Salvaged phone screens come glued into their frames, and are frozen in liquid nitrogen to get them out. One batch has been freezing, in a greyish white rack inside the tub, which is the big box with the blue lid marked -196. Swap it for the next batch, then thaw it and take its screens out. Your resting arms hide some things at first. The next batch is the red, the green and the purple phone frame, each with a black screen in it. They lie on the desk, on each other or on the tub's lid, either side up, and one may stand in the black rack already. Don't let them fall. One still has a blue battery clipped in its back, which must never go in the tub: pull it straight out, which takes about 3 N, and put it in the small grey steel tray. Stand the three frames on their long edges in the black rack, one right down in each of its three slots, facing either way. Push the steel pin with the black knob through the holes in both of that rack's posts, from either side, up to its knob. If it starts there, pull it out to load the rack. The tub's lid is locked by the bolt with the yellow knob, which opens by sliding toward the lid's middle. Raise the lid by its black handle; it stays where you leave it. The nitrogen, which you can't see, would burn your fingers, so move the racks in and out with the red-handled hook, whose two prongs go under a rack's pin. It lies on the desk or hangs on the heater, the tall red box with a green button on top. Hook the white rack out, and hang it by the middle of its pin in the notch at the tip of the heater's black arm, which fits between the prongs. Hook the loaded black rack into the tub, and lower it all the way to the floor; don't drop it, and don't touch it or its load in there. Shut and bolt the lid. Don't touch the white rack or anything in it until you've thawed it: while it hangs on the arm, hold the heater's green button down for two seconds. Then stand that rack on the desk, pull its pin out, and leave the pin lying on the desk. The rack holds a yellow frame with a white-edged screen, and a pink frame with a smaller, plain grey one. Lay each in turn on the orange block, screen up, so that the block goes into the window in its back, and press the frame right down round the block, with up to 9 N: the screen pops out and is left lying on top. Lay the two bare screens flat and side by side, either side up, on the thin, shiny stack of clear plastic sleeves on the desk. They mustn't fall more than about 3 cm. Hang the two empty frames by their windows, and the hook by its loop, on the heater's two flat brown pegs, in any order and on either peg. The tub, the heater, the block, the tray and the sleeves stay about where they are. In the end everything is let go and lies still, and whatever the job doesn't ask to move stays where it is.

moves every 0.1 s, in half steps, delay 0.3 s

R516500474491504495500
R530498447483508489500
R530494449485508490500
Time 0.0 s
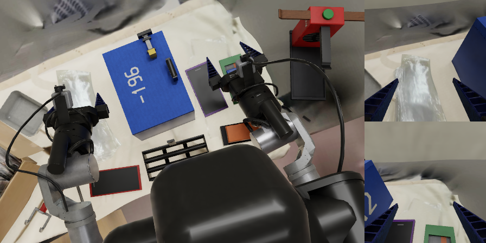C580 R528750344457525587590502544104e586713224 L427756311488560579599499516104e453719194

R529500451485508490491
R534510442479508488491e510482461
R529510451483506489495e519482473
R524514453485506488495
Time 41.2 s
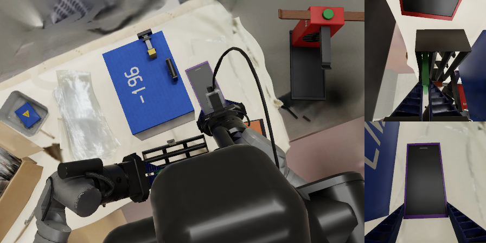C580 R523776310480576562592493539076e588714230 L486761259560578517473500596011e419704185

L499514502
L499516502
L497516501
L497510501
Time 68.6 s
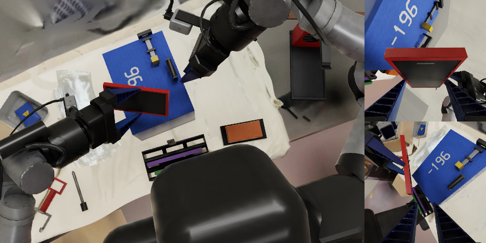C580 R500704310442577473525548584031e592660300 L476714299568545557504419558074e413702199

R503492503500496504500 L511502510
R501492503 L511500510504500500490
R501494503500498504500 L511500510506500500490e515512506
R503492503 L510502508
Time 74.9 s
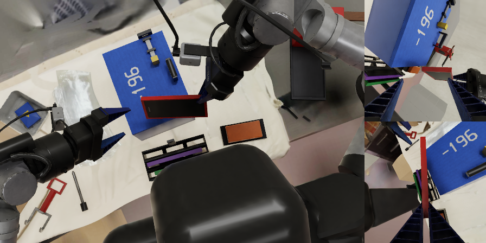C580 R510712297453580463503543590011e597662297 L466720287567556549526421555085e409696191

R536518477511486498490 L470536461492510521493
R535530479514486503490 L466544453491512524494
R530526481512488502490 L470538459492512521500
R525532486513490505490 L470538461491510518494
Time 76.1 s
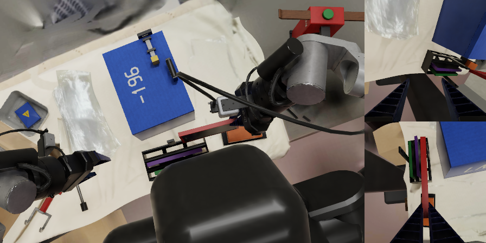C580 R530730288456587478477512596011e618659280 L448743261544587520569452555062e401684186

R504526489504498506490 L472534460490512520494
R500504496 L465540455492512523494
L473536458493512519500
L472536455490512520493
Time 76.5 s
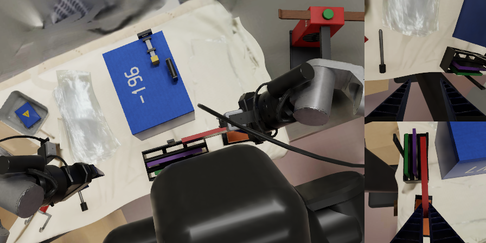C580 R531741287449585486473500596011e623659273 L442750253533594512579466551055e401682184

L469536457490512522494
L472532460491510518500
L484518479497506509500
L485516482497506509494
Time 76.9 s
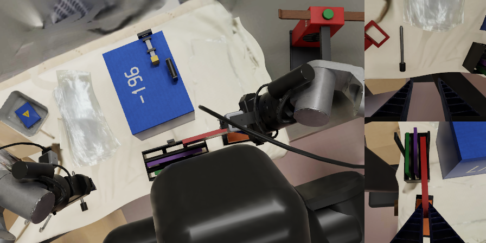C580 R531741286449585486472500596011e623659273 L436758244519598504587481545046e400681183

L482518480496506511494
L486516480497506509500
L487514484497506508500
L488512485497504508500
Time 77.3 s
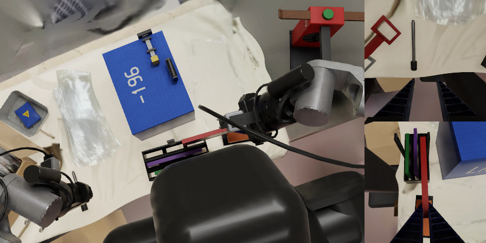C580 R531741286449585486472500596011e623659273 L432762239511599499590490542041e400681183

L489510490497502508500
L493508491498502506500
L492508493500504504500
L490508492500504504500
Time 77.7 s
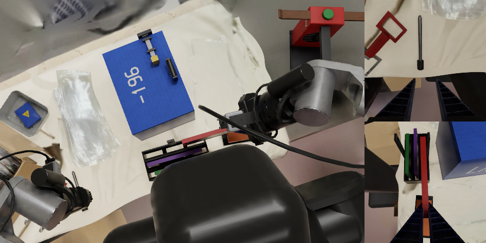C580 R531741286449585486472500596011e623659273 L430765236506600497592496539039e401681183

L493506491498502506500
L495504496
hold
L497500503
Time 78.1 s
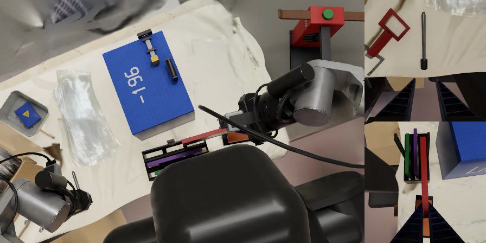C580 R531741286449585486472500596011e623659273 L429766234503600495593499537039e401681182

L497500503
L496500500
hold
hold
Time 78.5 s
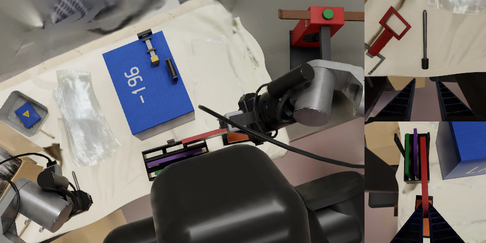C580 R531741286449585486472500596011e623660273 L429767234502600495593500537039e401681182

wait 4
R473508492 L502530501
R444514484499502502490 L503560499
R439512480 L507562494
R441514480 L501540496
R437516479 L500526500
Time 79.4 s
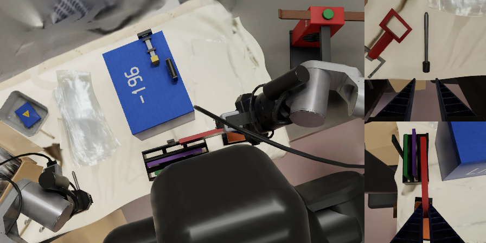C580 R527742286449585486473500596011e621664274 L428771234501600496593501537039e402683182

R445514482 L500518500498502499500
R454522485 L503520499
R455534488 L502522501
R474544490 L502514501501500498461
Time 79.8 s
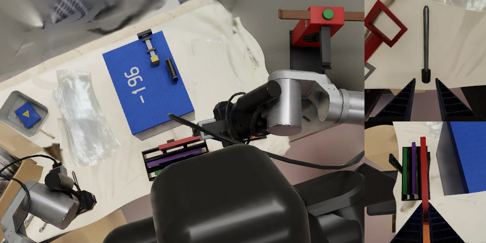C580 R515745282448584486473500596011e612677279 L428779233501600495593501537039e405687182

R493546495 L502504501500500500461
R503536497 L500500500500500500476
R501528496 L500498500500500500484
R503526499 L500498500500500500484
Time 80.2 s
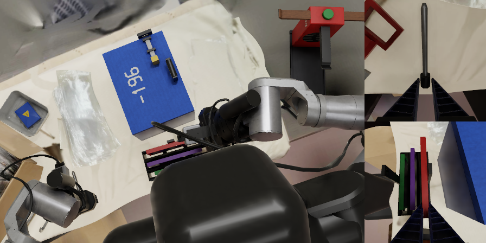C580 R507752280448584486473499596011e606685280 L429781233502600495593500536021e405689183

R503526499 L503500499500500500484
R501522498
R501516498
R501510498
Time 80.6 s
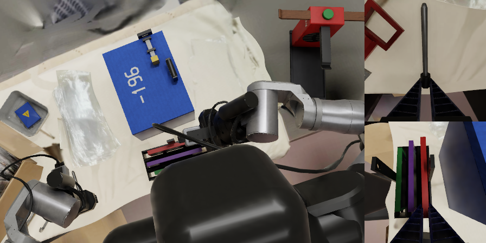C580 R508758280448584486473500596011e605687278 L428781233502600495593500536017e405689183

R501510498
R501512498
R503514497
R501514496
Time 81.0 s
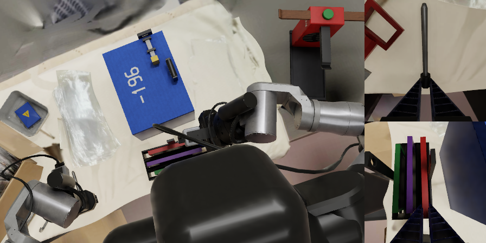C580 R508760280448585486473500596011e605688277 L429781233502600495593500536017e405689183

R501510498
R501504498
hold
hold
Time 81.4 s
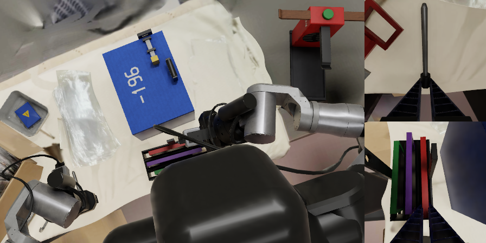C580 R508763280448585486473500596011e605689277 L429781233502600495593500536017e405688183

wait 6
R500500500500500500514 L500470500
R500500500500500500507 L500442500
L512436507502500494490
L525444507504500489490
R510472502 L545468512507500481490
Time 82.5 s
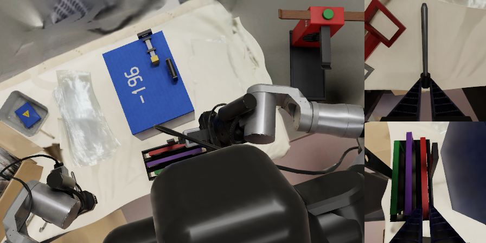C580 R508763280448584486473500596016e605689277 L428778233501600495593501536017e404687182

R519444505 L562488517509502476490
R519440511 L561494514506502477490
R529448513 L561494514508500477490
R543450516 L568494519510500474490
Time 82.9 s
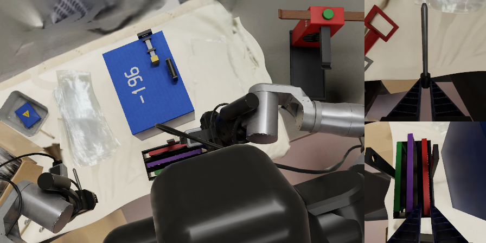C580 R510759280448584485473501596018e607687277 L435769235510599499593491536017e402683181

R537458516 L559494513506500477490
R541464515 L554490509508500477490
R551464517 L562486506510502474490e519510477
R551468519 L557486502506500477490e518512479
